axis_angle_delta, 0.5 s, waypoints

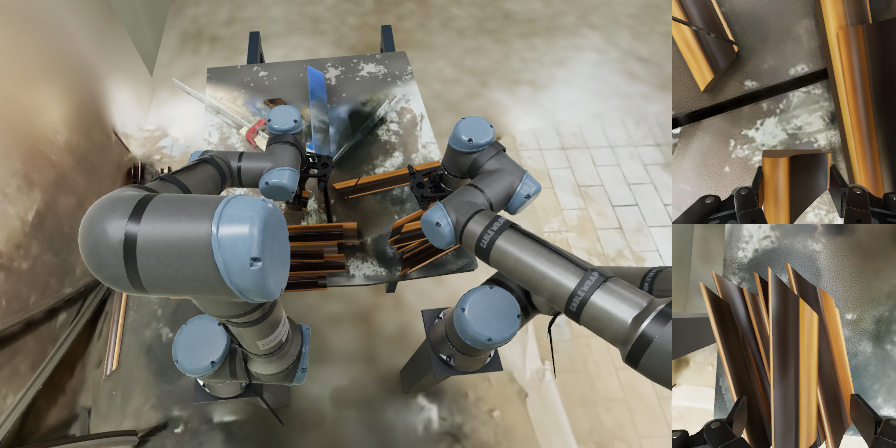R 287 -267 118, 0 0 -100, 99 16 0, 87. L 404 84 70, -1 0 -100, -97 25 1, 56. Camera -186 19 1003, 47 -3 -88, -9 -100 -2

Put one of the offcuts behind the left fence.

right position: 0.0 0.0 0.0; rotation: 0.45 -0.89 0.05 0.1; gripper: 8.7
left position: 16.9 4.8 4.2; rotation: -0.01 -0.03 -1.00 7.2; gripper: 3.0
